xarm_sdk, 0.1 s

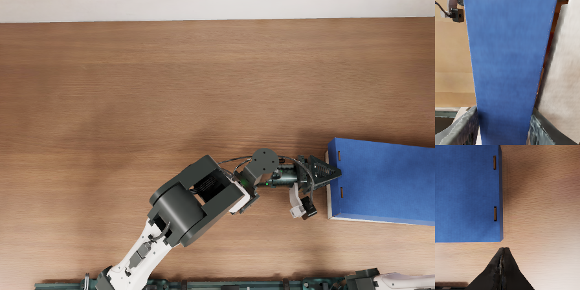R 139 -576 159, 48 11 -87, -12 -97 -19, 0. L 256 -228 87, 0 -100 -5, -4 5 -100, 43. Camera 33 30 886, 35 1 -94, -1 -100 -1
right.set_servo_cartesian([138.7, -576.2, 159.5, -167.8, -26.8, -12.6])
right.set_gripper_position(0)
left.set_servo_cartesian([255.7, -228.3, 86.6, -92.6, -2.5, -179.7])
left.set_gripper_position(388)

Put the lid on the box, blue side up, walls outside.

right.set_servo_cartesian([138.7, -576.2, 159.4, -167.7, -26.7, -12.7])
left.set_servo_cartesian([245.1, -222.6, 87.6, -93.5, -2.2, -181.7])
left.set_gripper_position(0)
